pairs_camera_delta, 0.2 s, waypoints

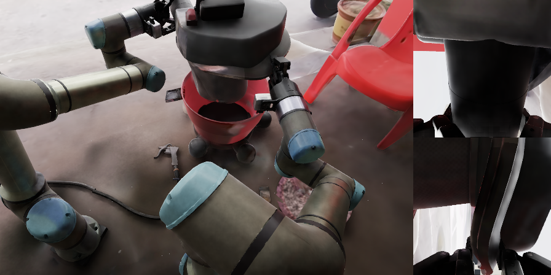R 193 -221 771, -12 -82 56, -2 -56 -83, 30. L -75 -437 871, 80 -46 37, -2 60 80, 74. Camera 975, 0 -59 -81

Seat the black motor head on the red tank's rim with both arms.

R: position x=+0 y=+9 z=+14 rotation rx=+0.3 ry=+0.3 rz=-0.2 grip=-29 | L: position x=+0 y=+11 z=+14 rotation rx=+0.0 ry=+0.4 rz=-0.3 grip=-41
